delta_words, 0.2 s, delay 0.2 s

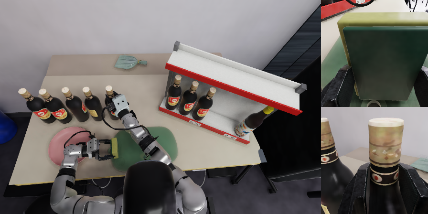R -165 657 426, -59 -6 80, 80 2 59, 28. L -144 794 225, 97 20 16, 17 -2 -99, 56. Camera 855, 7 87 49, 100 -8 0

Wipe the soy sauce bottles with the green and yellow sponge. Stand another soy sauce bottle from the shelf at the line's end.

R left 3 down 1 near 7 ccw 1 tipright 1 open 40 L close 41
